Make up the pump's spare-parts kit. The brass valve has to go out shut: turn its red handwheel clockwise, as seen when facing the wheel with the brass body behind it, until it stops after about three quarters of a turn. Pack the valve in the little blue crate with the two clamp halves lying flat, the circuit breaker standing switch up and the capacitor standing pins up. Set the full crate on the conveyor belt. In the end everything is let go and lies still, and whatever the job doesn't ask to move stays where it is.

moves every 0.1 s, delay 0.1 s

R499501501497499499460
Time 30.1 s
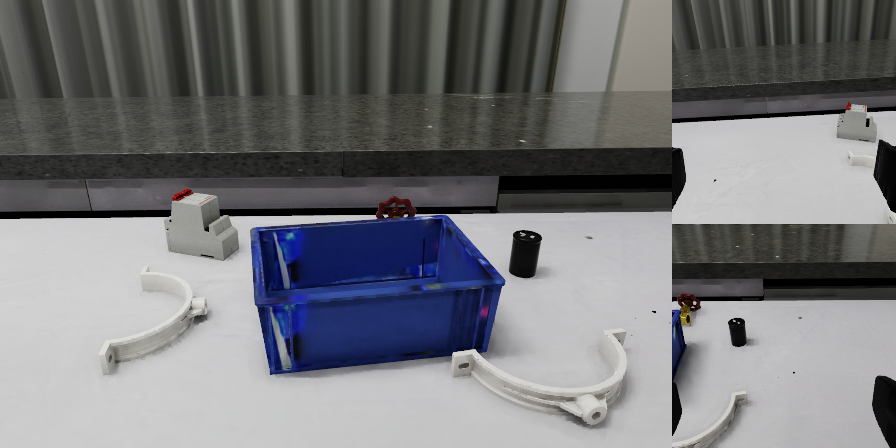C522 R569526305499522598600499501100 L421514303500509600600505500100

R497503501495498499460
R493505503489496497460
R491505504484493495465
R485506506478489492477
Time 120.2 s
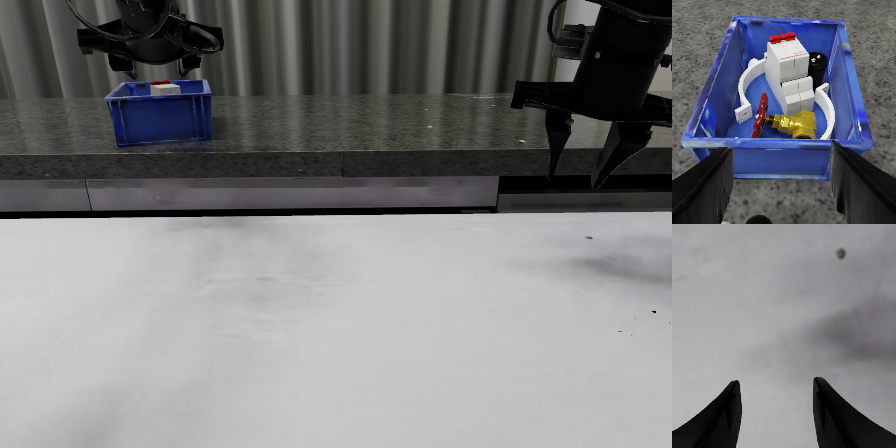C522 R559536368499594533595511470035 L442512415470547583594500534050

hold
hold
hold
hold
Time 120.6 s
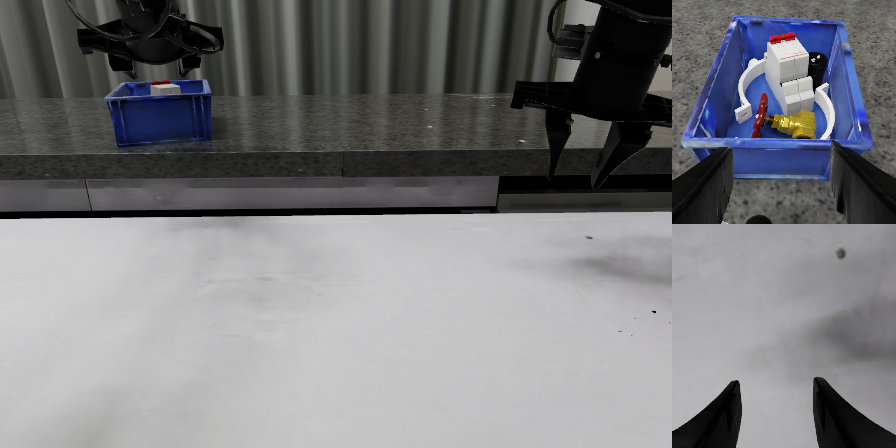C522 R559536368499594533595511470035 L442512415470547583594500534050

hold
hold
hold
hold
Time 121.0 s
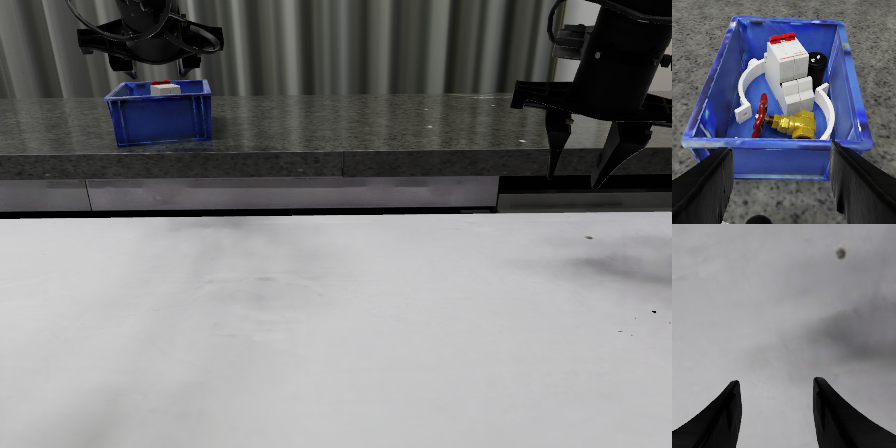C522 R559536368499594533595511470035 L442512415470547583594500534050

done
